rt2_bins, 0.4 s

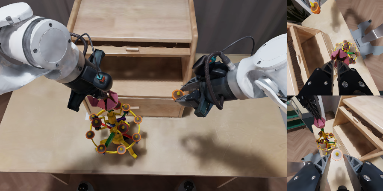R 394 -143 366, 27 58 -77, 91 -42 -1, 34. L 402 54 372, 18 -30 -94, -87 39 -29, 6. Camera 94 -45 861, 52 -1 -85, -1 -100 0

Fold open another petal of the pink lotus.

0 128 128 128 128 128 128 255 151 142 122 128 128 128 239
